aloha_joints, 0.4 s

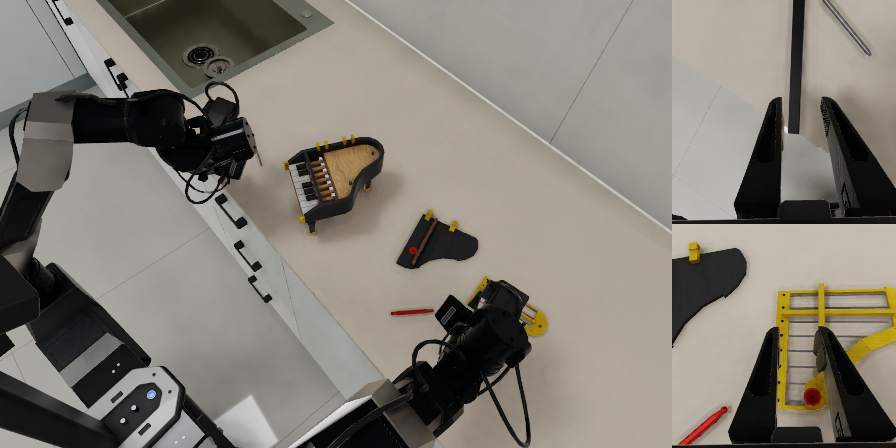R joints -13 105 -52 -23 17 -3, 454 -392 59, 87 12 -48, 7 -99 -12, 21. L joints -38 129 -121 68 38 -52, 396 148 58, 51 35 -79, 34 -92 -19, 27. Camera 96 -385 750, 40 33 -85, 63 -77 -1
[-0.665, 2.251, -2.116, 1.185, 0.659, -0.900, 0.25, -0.224, 1.838, -0.910, -0.394, 0.303, -0.050, 0.20]

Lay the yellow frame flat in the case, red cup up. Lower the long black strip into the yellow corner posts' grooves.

[-0.664, 2.251, -2.116, 1.185, 0.659, -0.900, 0.24, -0.242, 1.819, -0.914, -0.363, 0.262, -0.116, 0.19]
